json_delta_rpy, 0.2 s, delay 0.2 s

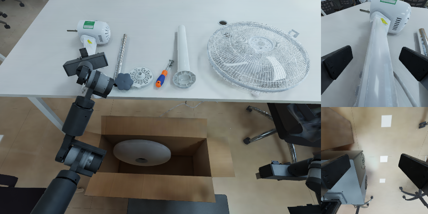R 288 -410 527, -2 0 -100, -2 -100 0, 86. L 740 443 810, 79 35 -50, 40 -92 -1, 85. Camera 179 80 1331, 51 3 -86, 4 -100 -1

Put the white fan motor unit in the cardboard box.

{"left": {"position": {"x": 0.3, "y": -1.5, "z": -1.2}, "rotation": {"roll": -0.1, "pitch": 0.4, "yaw": -0.1}, "grip": 0.25}}
